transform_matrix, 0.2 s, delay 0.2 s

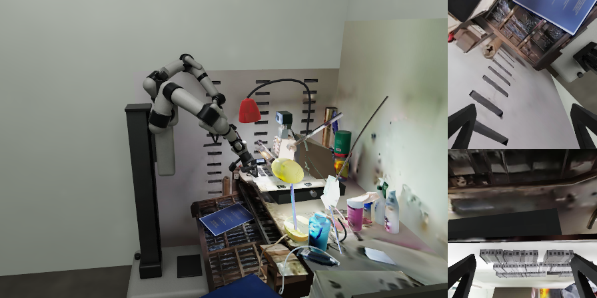R 454 -111 124, 50 -4 -87, 6 100 -1, 89. L 307 176 225, 1 1 -100, -71 -70 -1, 89. Camera 27 -1746 872, 15 93 -34, 99 -16 0
right matrix: -0.867 0.061 0.495 0.454 0.048 0.998 -0.038 -0.111 -0.497 -0.009 -0.868 0.124; gripper: 0.089
left matrix: 0.701 -0.714 0.006 0.307 -0.714 -0.700 0.015 0.176 -0.006 -0.015 -1.000 0.225; gripper: 0.089

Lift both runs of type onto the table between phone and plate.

right matrix: -0.866 0.058 0.497 0.454 0.047 0.998 -0.034 -0.109 -0.498 -0.007 -0.867 0.124; gripper: 0.084
